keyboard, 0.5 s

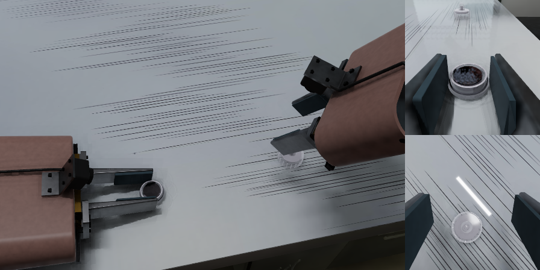R 106 373 276, -50 82 28, 48 -1 88, 54. L -67 417 217, 96 22 19, 20 -1 -98, 28. Camera 433, 0 82 57, 100 0 0

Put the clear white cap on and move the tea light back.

R> d1 f15 s3 L> f1 s1 x3
